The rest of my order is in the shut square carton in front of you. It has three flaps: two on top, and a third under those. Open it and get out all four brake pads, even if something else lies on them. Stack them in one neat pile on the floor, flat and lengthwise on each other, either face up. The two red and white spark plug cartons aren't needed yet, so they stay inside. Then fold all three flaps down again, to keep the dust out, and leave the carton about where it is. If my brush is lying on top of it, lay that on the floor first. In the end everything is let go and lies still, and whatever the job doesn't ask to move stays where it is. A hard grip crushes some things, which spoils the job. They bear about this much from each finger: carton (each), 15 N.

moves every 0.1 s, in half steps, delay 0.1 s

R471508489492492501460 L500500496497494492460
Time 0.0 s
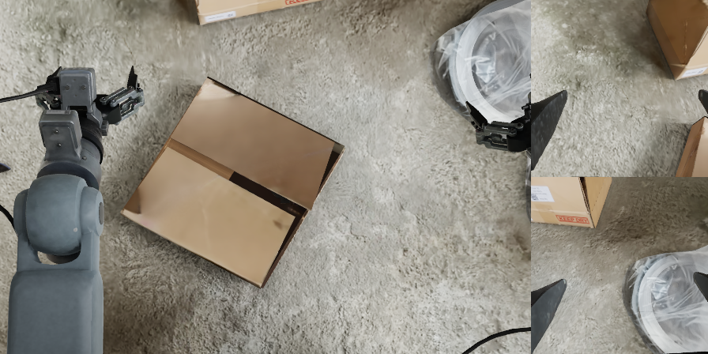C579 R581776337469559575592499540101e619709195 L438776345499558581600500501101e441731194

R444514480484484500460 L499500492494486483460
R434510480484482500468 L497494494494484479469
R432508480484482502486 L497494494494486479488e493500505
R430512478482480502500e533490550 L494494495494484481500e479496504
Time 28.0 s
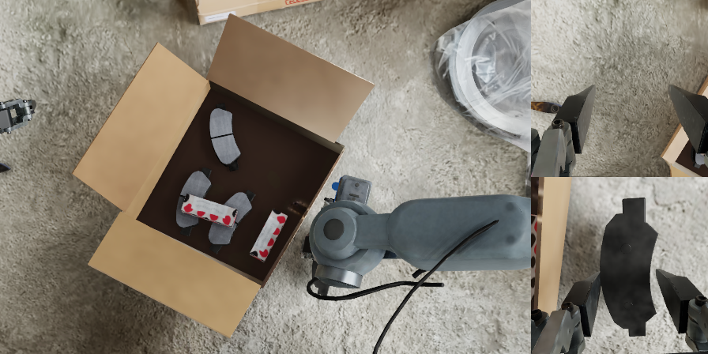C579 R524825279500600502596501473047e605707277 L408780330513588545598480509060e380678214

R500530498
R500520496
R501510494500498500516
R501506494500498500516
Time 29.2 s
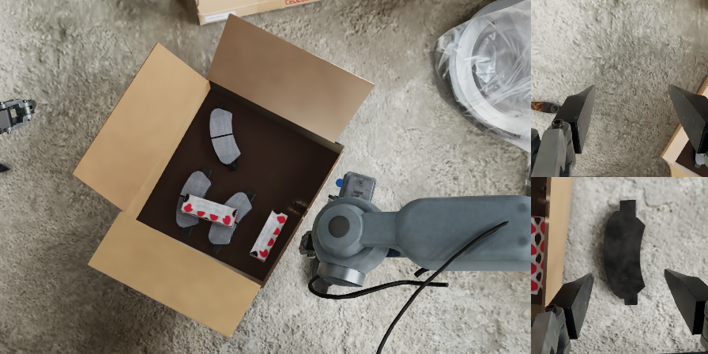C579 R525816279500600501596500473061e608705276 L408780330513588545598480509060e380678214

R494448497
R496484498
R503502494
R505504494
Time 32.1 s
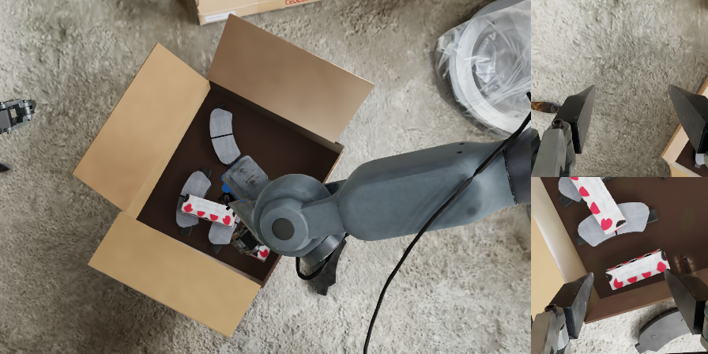C579 R495806291483598510570505571061e588695296 L408780330513588545598480509060e380678214

R465498522506464503500e451450545
R478498518504478500500e455450541
R485498523506480499500
R480500514506476501500
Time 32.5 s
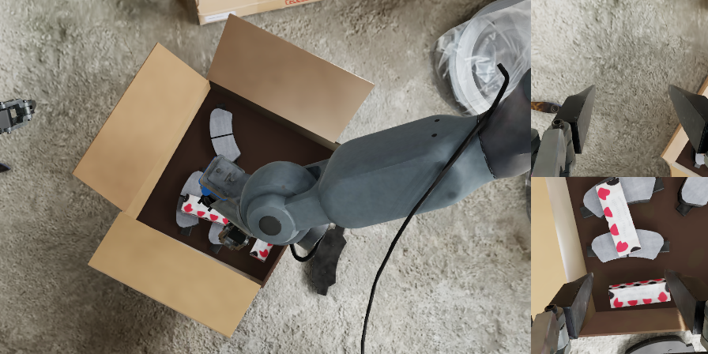C579 R488806294480598509553504585061e580687302 L408780330513588545598480509060e380678214

R476498513504478502500e461460526
R487498511502488500500e465460524
R492498517504490498500
R491500509504488500500
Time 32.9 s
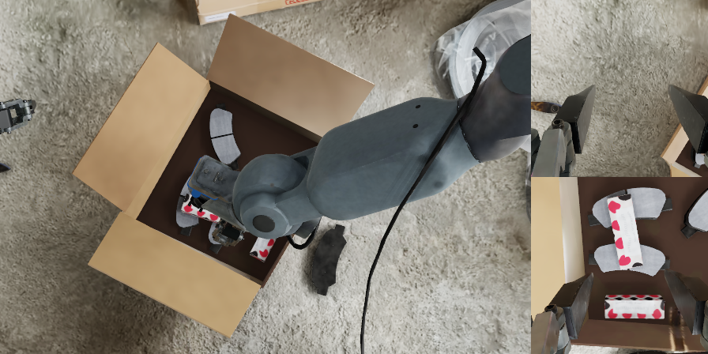C579 R485805295478597508542502591061e574682306 L408780330513588545598480509060e380678214

R487498509504486502500e472472513
R487498509502486500500e468466517
R488498515504486500500
R491500511502488500500
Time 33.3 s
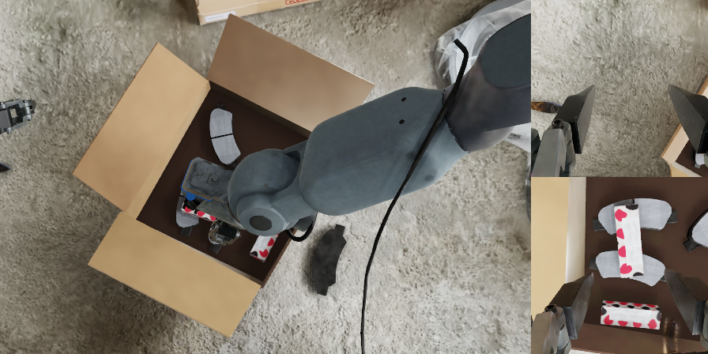C579 R482805296476597507533501594061e570678308 L408780330513588545598480509060e380678214

R497500506
R497498506
R500498504
hold
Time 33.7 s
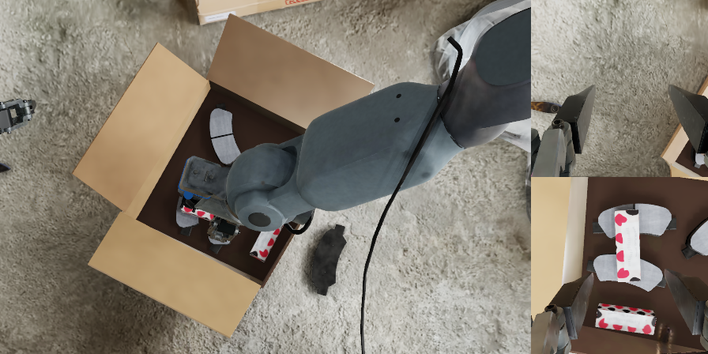C579 R481805297476597507529501596061e568677308 L408780330513588545598480509060e380678214

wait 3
R489526505500502500495
R481552508502502500495
R481568506500502500495
R483570508500502500495
R489558511500502500495
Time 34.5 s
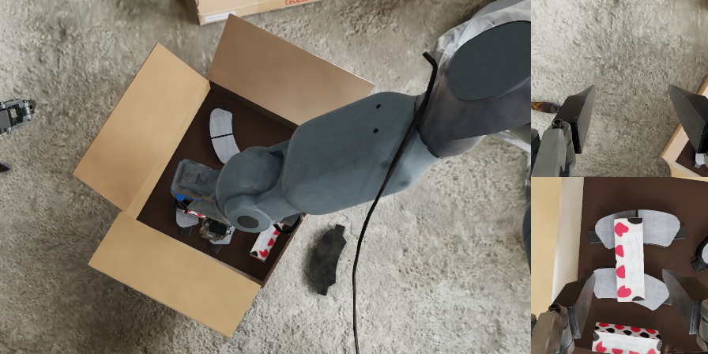C579 R477815298475597507529500596057e563682306 L408780330513588545598480509060e380678214

R493548505500502498495
R497534506500502498495
R496522502500500500495e499524488
R500510502500500500495e507516493
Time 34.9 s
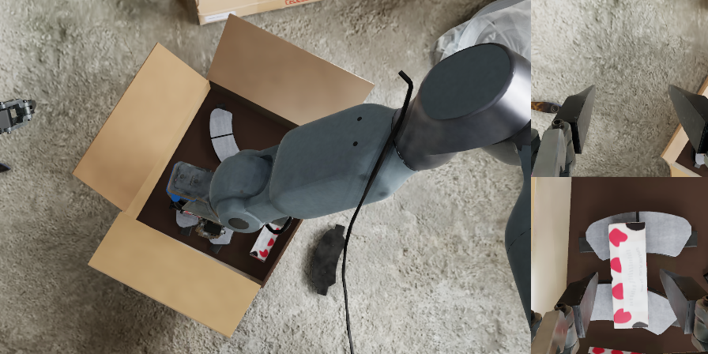C579 R475823300476597508529500596053e558688303 L408780330513588545598480509060e380678214

R500504498498502502495
R500500500500502502495
R502502502500502500495
R500500498500502500495
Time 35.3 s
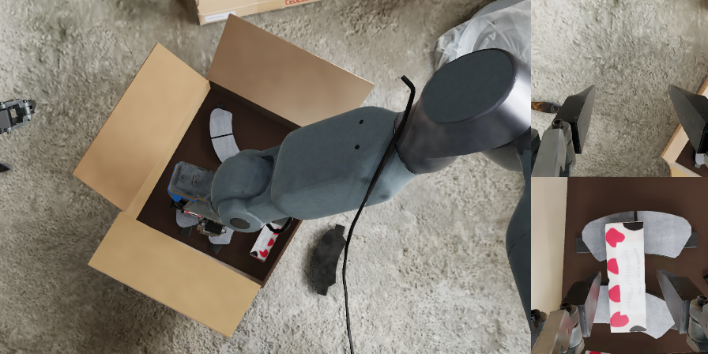C579 R476824300476597508530500596048e559689303 L408780330513588545598480509060e380678214

R498500498500500500495
R498500498500500500495
R500500498500500500495
R500500498500500500495
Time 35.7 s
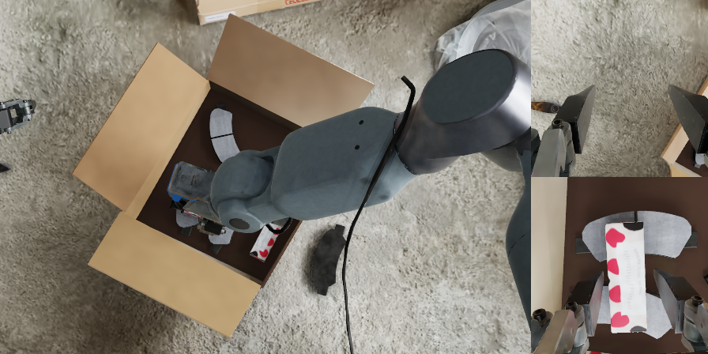C579 R475824300476597508530500595043e559690303 L408780330513588545598480509060e380678214

R500500500500500500495
R500500500500500500495
R500500500500500500495
R500500500500500500495
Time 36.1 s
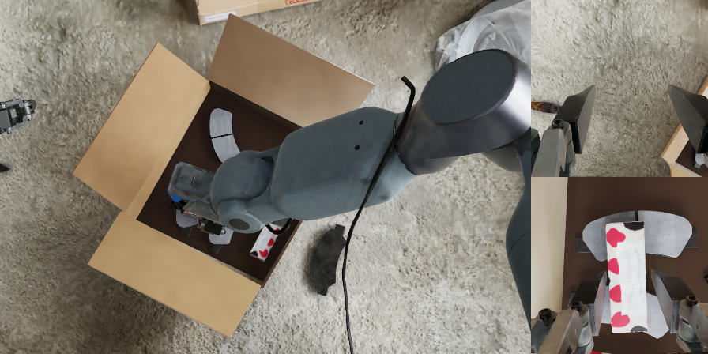C579 R475824300476597508530500595039e559690303 L408780330513588545598480509060e380678214

R500500500500500500495
R500500500500500500495
R500500500500500500495
R500500500500500500495
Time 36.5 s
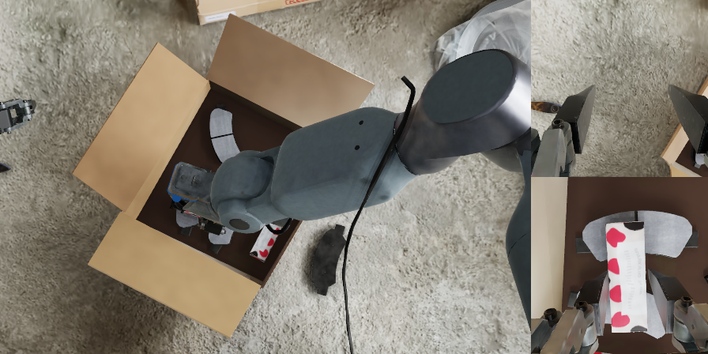C579 R475824300476597508530500595034e559690303 L408780330513588545598480509060e380678214

R500500500500500500495
R500500500500500500495
R500500500500500500495
R500500500500500500495
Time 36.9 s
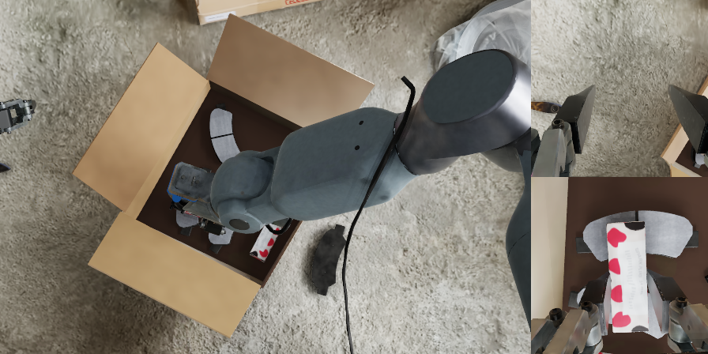C579 R475824300476597508530500595029e559690303 L408780330513588545598480509060e380678214

R500500500500500500495
R500500502500500500495
R500500502500500500495
R500490500500500500508
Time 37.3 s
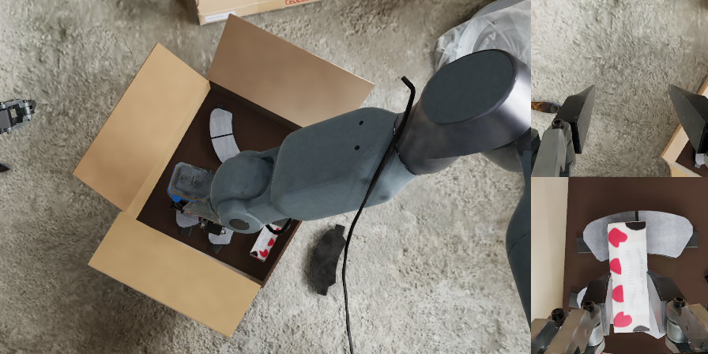C579 R475824300476597508530500595028e559689303 L408780330513588545598480509060e380678214

R500480500
R498458502
R498440502
R496458502
